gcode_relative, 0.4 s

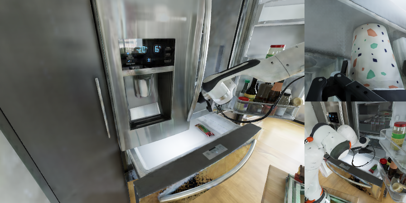R 690 -205 68, 72 20 -66, -28 96 -2, 88. Camera 257 531 499, 66 -61 -43, -69 -73 -2

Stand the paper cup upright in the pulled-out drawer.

G91 G1 X-0.4 Y-0.3 Z0.0
